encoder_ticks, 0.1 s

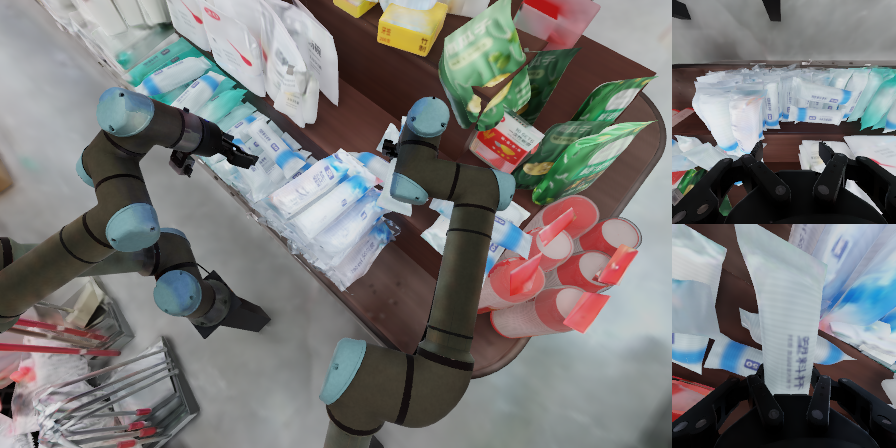R joints 120 -39 27 -96 -87 2, 699 187 399, 23 21 -95, -49 87 7, 68. L joints 73 -127 113 -105 -81 -15, 377 454 525, 49 1 -87, -2 100 0, 88. Camera 236 -54 1188, 22 29 -93, 71 -71 -5
3410,1603,2356,955,1060,2072,68,2883,608,3328,859,1121,1878,88

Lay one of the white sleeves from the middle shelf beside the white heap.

3410,1548,2431,958,1056,2096,29,2883,608,3328,859,1121,1878,88
